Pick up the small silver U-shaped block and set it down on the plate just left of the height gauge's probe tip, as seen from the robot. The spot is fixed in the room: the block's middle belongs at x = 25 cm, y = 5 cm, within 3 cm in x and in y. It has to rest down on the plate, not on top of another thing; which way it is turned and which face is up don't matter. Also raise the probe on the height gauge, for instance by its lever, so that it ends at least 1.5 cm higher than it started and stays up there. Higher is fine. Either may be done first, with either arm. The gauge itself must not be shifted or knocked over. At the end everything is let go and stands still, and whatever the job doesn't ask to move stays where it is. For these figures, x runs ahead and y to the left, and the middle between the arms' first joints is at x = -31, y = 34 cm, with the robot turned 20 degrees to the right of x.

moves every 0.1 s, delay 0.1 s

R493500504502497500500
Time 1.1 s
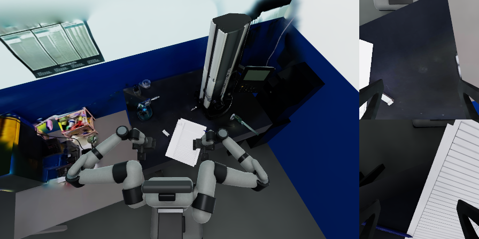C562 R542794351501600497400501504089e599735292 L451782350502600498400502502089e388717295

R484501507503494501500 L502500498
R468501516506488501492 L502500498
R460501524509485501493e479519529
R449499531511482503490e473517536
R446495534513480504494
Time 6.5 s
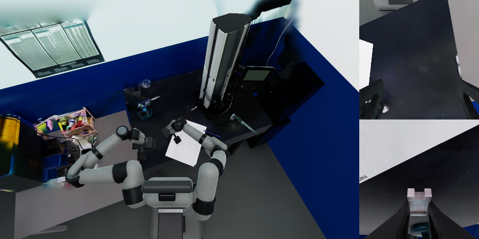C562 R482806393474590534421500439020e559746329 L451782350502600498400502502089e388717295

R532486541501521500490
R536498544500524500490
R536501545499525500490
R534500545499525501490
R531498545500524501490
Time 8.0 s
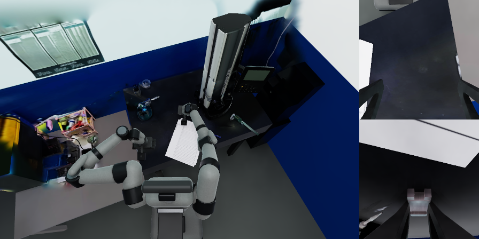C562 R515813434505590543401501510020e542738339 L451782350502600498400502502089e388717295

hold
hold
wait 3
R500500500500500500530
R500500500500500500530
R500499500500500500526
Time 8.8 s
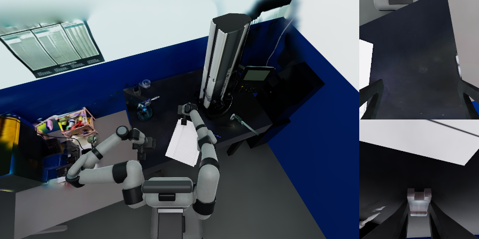C562 R515813434505590543401501510023e541738339 L451782350502600498400502502089e388717295

R500500499500500500507
R500500499
R498499500
hold
hold
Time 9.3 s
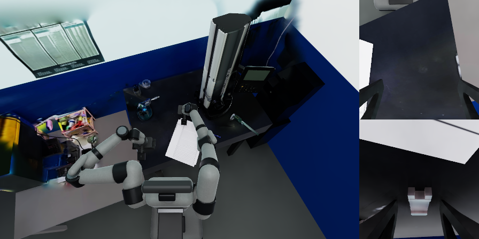C562 R515812434505590543401500510049e541738339 L451782350502600498400502502089e388717295

hold
hold
R499498501
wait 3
R499497500
R499495499
R500489497
R501487494
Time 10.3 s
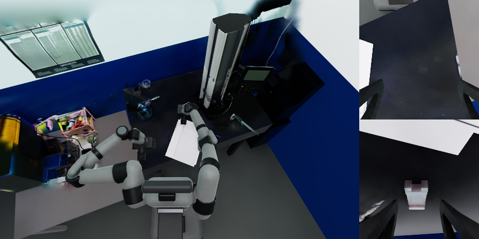C562 R514810435505590544401500511049e543738338 L451782350502600498400502502089e388717295

R504480491
R505476488
R512472482501498499500
R518471477502498499500
R529473470502497498500
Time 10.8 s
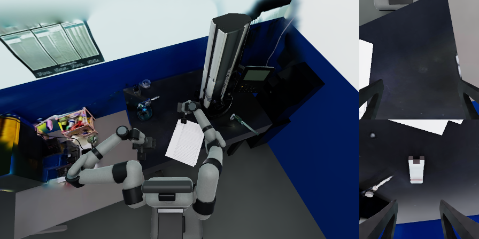C562 R514798431503589545401498510049e553741335 L451782350502600498400502502089e388717295

R534473466502497498500
R537469465502497498505
R539467467503497498505
R543463473504497498505
R545462477504497498500
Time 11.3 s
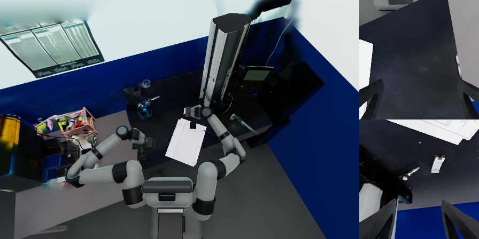C562 R528779413501586550400499503053e579737320 L451782350502600498400502502089e388717295

R542465482503497498500
R538468485503497499500
R532473488502497499500
R528476490502497499500
R521482492501497500505
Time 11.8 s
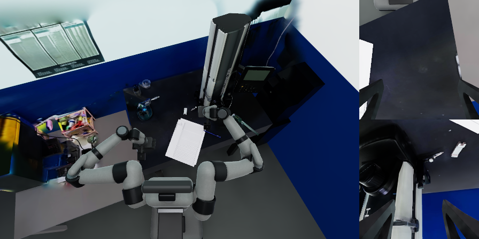C562 R547762406500583556400501499055e593724309 L451782350502600498400502502089e388717295

R517484494501498500505
R511492496e505497493
R506495496500498500500e503500496
R501500497
R499501498
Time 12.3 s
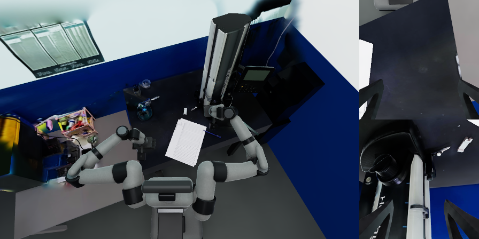C562 R553756404499582557400501497059e596719304 L451782350502600498400502502089e388717295

hold
hold
hold
R500502510
R501505521
R505507533501502500494
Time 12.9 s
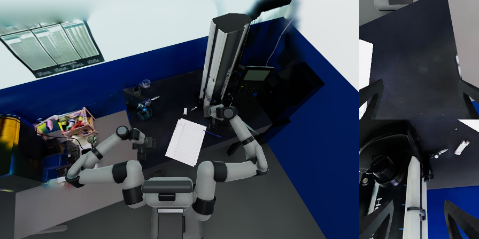C562 R552757405498582557400501495059e594721306 L451782350502600498400502502089e388717295

R504510536500501500494
R502509536500500501492
R501507535
R500505530500501501495
R499504525
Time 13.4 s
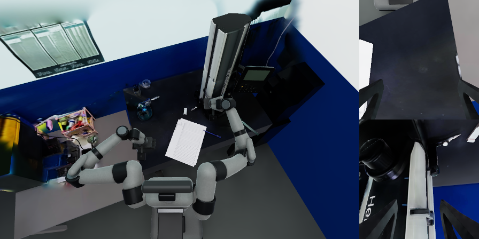C562 R554761421498582557400501495049e585728318 L451782350502600498400502502089e388717295

R500502516
R501503510
R503503505
R503503502e499494502
R503503500e501494500
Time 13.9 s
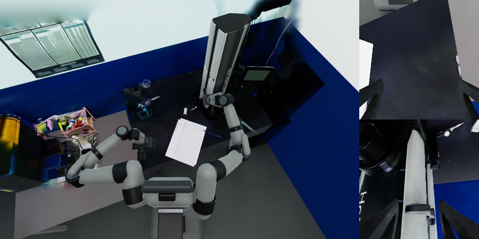C562 R553761427497582558400500495047e580728324 L451782350502600498400502502089e388717295

R505502501
R507501502
R506500502
R503501501
R502500501
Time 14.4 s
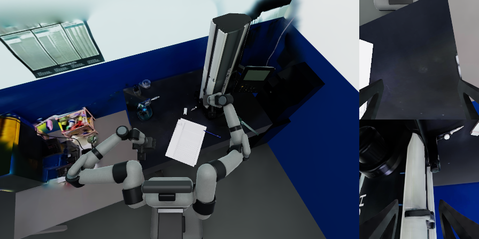C562 R553762427498582557400501495047e580727324 L451782350502600498400502502089e388717295

hold
hold
hold
hold
R500500500500500500465
R500500500500500500465
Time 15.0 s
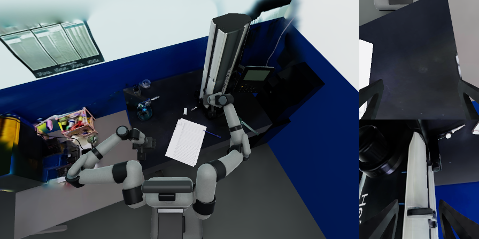C562 R553762427498582557400500496040e580727324 L451782350502600498400502502089e388717295

R500500500500500500479
R501500500500500499484
R501500500500500499484
R500500500500500500484
R500495500
R500489500
R500484500
R499480500
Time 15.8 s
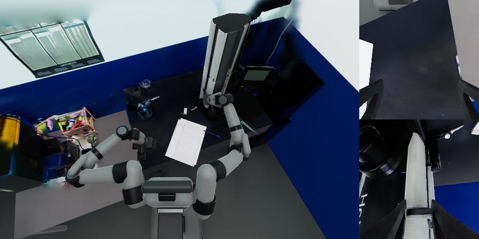C562 R553762427498583556400500496028e580726324 L451782350502600498400502502089e388717295

R499475500
R499471500e502479501
R499471500e502478500
R500470501
R500470501
